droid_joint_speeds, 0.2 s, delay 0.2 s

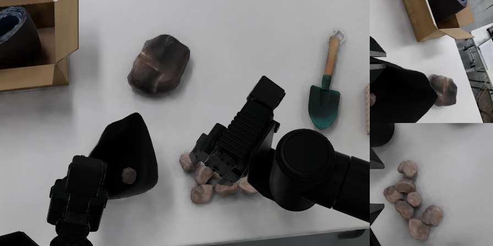R joints -61 -29 82 -93 -158 -10 -72, 435 -18 116, 1 18 -98, -60 -79 -15, 47. L joints 2 31 -15 -134 43 67 39, 434 197 152, 76 0 -65, -19 -95 -23, 9. Camera 217 37 1031, 31 -1 -95, -4 -100 0

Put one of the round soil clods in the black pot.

[-0.10, -0.03, 0.18, 0.25, 0.11, 0.50, 0.00, 0.54, 0.00, 0.00, 0.00, 0.00, 0.00, 0.00, 0.00, 1.00]
